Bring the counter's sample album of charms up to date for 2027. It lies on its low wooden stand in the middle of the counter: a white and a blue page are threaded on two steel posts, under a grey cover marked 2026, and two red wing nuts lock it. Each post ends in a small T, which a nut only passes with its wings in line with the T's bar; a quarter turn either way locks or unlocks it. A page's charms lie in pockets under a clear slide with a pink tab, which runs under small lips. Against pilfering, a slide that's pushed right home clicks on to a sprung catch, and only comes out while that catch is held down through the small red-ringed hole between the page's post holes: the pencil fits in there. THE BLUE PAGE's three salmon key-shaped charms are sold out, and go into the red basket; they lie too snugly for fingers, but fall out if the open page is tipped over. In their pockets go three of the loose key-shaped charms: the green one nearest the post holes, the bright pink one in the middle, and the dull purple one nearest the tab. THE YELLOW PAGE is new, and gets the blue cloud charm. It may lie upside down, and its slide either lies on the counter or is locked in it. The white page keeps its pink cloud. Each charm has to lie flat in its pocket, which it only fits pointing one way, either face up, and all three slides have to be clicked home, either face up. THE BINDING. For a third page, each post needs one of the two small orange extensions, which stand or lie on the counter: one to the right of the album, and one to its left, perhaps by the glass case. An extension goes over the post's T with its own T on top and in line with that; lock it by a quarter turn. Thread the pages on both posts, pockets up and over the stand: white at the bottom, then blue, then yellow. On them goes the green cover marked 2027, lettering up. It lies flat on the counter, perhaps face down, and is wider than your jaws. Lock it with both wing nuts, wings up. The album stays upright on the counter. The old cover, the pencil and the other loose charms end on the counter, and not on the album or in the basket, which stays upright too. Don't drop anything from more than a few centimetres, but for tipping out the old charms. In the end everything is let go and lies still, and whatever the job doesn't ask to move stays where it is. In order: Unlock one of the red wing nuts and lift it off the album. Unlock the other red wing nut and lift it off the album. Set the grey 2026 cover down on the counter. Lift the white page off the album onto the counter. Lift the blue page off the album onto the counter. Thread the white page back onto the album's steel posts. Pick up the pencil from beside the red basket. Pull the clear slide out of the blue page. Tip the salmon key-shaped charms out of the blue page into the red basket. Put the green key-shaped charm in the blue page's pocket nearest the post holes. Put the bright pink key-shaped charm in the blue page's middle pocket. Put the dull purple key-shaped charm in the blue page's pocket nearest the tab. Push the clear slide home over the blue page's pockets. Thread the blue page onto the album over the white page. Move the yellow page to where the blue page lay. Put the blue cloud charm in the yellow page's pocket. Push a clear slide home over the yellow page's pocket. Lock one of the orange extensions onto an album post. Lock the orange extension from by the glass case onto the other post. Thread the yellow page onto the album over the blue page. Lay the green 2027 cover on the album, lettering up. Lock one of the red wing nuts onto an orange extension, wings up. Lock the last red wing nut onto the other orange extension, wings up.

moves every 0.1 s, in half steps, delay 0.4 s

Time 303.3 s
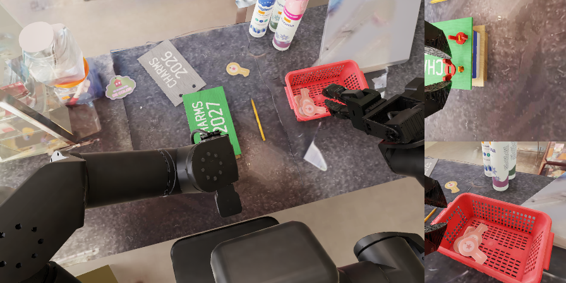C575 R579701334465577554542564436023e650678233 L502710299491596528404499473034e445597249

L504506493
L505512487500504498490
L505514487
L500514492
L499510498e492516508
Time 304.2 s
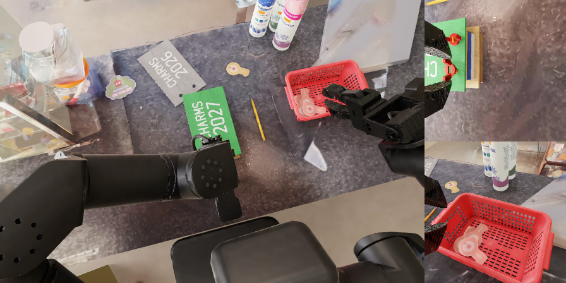C575 R579701334465577554542564436023e650678233 L503712297492596528403500474034e444599250

hold
hold
L500500502
L499502504
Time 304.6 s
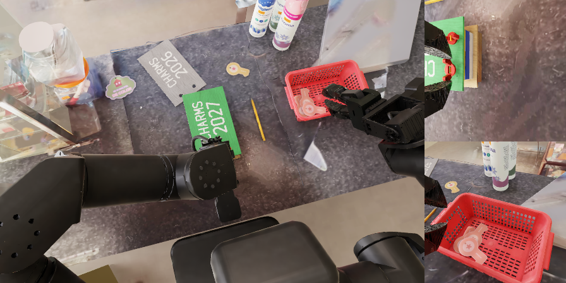C575 R579701334465577554542564436023e650678233 L503713297492596528403500474034e443600251

L499502504
L499502506
L499506504e490516508
L497508503e489518510
L502510500
L502508500
L500510500
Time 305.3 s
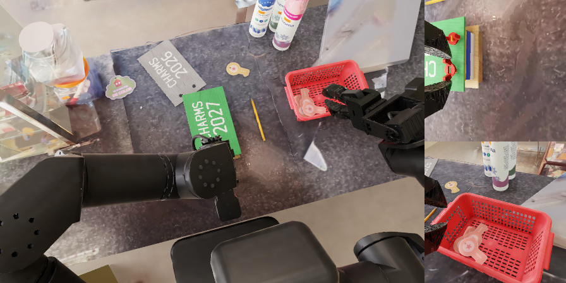C575 R579701334465577554542564436023e650678233 L503713297492596528403500474034e443601251

L500510500
L500508500
L500504500e495512505
Le493512504
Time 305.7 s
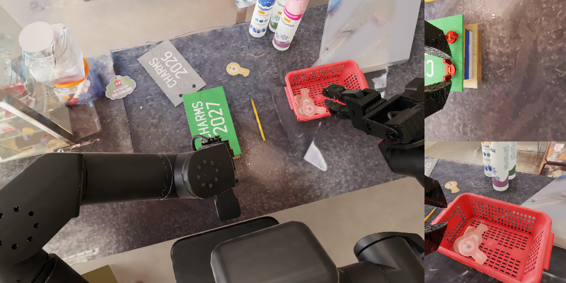C575 R579701334465577554542564436023e650678233 L503715297492596528403500474034e442603253

L500504498
hold
hold
hold
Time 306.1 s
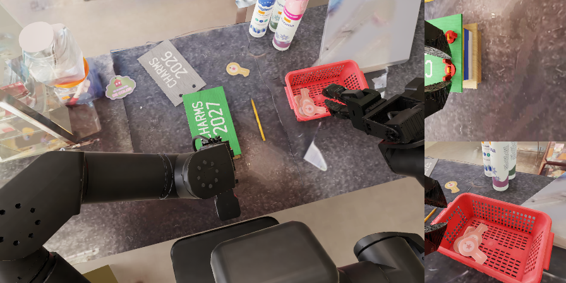C575 R579701334465577554542564436023e650678233 L503715298492596528403500475034e441604253

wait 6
L498502500498516500490
L498502500498530500490
L496502499500534500490
L496502499500536502490
L496500499498538501490
L496500501498538500490
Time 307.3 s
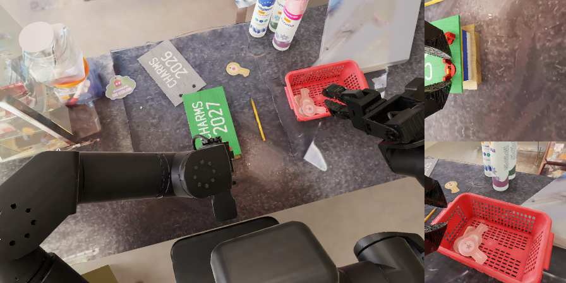C575 R579701334465577554542564436023e650678233 L503715298495596529401500483034e440604253

L493500502500538500490
L493500502500538500490
L495500503500538500490
L495500503500536500490
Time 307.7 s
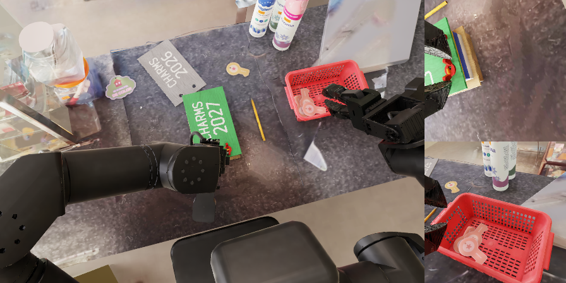C575 R579701334465577554542564436023e650678233 L503715297503596529401500512034e437604250

L496500501500536500490
L498500501500538502490
L500500502500538502490
L500500502500538500490e490516506
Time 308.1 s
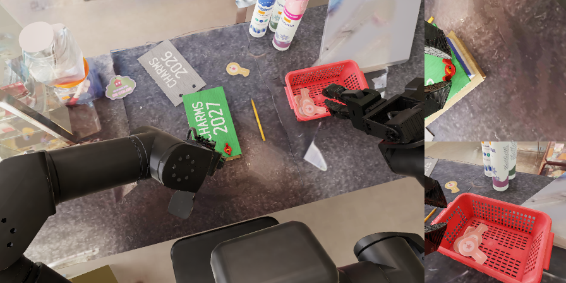C575 R579701334465577554542564436023e650678233 L503715297512596527409500541033e435604249

L500500500498538500490e486520505
L500500500498538500490
L502500500498538500490
L500500500498538500490
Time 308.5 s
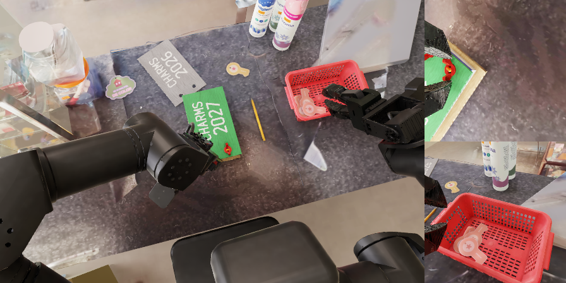C575 R579701334465577554542564436023e650678233 L502715298518596523424498565033e435604249

L500500500500538500490
L500500500500538500490
L501502496498532500490
L501502496498526500490
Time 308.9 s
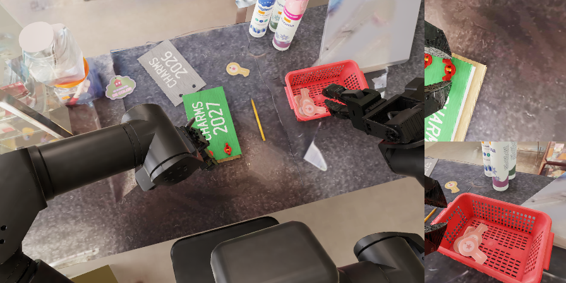C575 R579701334465577554542564436023e650678233 L502715298524596516447499585033e433607250

L501502496500514500490
hold
hold
hold
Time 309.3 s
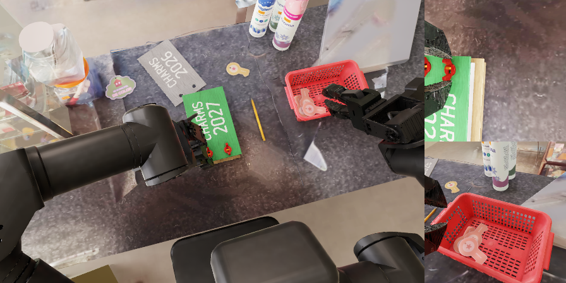C575 R579701334465577554542564436023e650678233 L502715298527596509471499596033e432609250

hold
L499500498498500500514
L499500498498500500509
L500500502500500500507
hold
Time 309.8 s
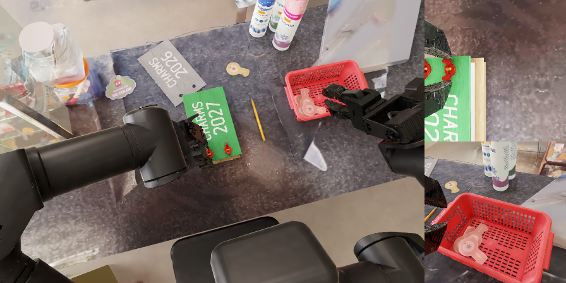C575 R579701334465577554542564436023e650678233 L502715298527596509474498597033e431609250

hold
hold
hold
hold
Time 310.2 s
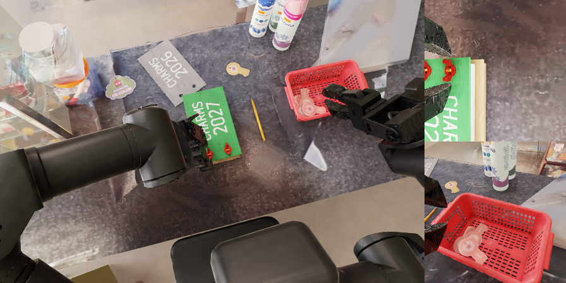C575 R579701334465577554542564436023e650678233 L502715298528596508475499597041e431609249

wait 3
L496478499
L495456497
L473444500503500495500
L453446499504500491500
L420452499506498485500
L398458498507500481500
L399466494505498481500
L411470495504496483500
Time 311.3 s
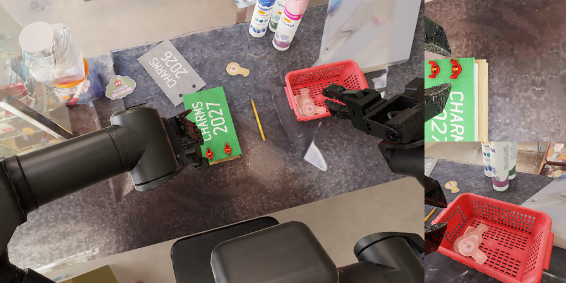C575 R579701334465577554542564436023e650678233 L498707297530595508475499597041e426607243

L437476497505498487500
L457484498504498491500
L482492500
L496496501
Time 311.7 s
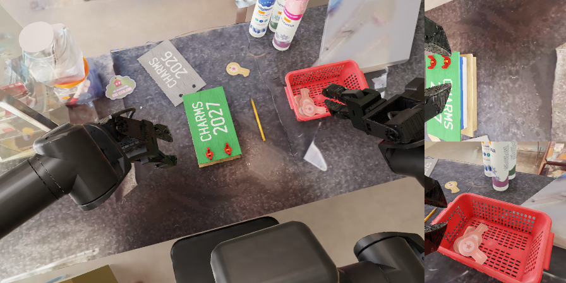C575 R579701334465577554542564436023e650678233 L479699297541590512475499597041e410613225

hold
hold
hold
hold
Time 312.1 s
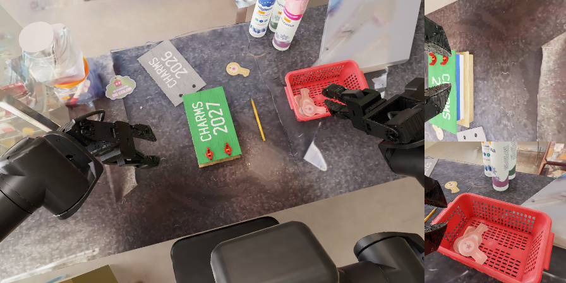C575 R579701334465577554542564436023e650678233 L472697297546588514474498597041e405619216

hold
hold
hold
hold
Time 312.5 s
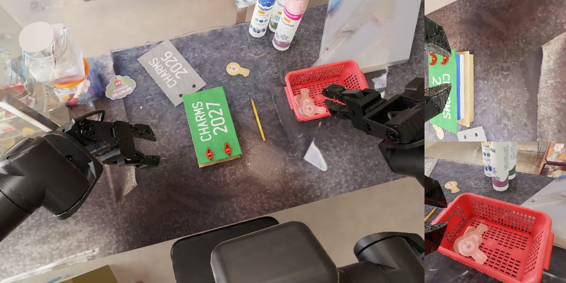C575 R579701334465577554542564436023e650678233 L471697297546588514474498597041e405619216

hold
hold
hold
hold
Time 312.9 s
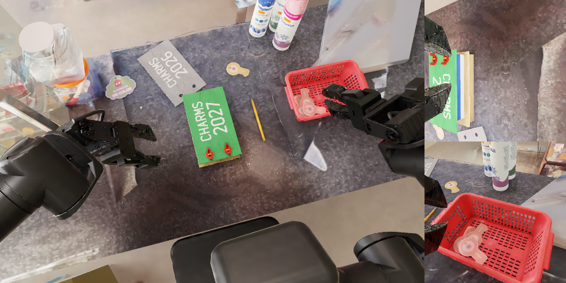C575 R579701334465577554542564436023e650678233 L472696297546588514474498597041e405619216

done
